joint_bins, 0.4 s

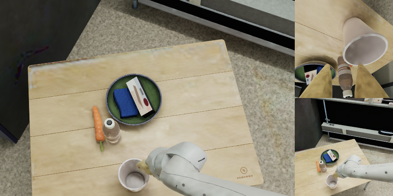R joints -22 29 69 114 -33 32 -160, 428 52 162, 22 40 -89, -74 66 12, 53. Camera 150 13 1317, 39 5 -92, 14 -99 0

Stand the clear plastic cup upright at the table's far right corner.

134 134 124 131 113 124 142 89
